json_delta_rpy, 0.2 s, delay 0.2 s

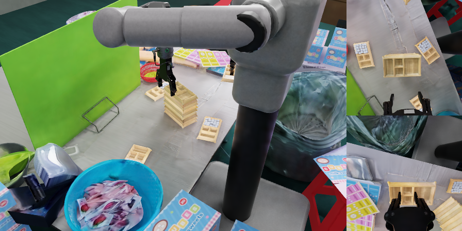R 196 -318 126, -2 0 -100, -24 97 0, 35. L 337 14 182, 0 0 -100, -91 42 0, 70. Camera -169 837 849, 39 -67 -64, -87 -50 -1

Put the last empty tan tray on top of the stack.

{"right": {"position": {"x": 9.7, "y": 23.0, "z": 7.4}, "rotation": {"roll": 0.1, "pitch": 0.6, "yaw": 4.7}, "grip": 0.33}, "left": {"position": {"x": 2.5, "y": 14.7, "z": 0.6}, "rotation": {"roll": -0.1, "pitch": 0.0, "yaw": -0.2}, "grip": 1.00}}
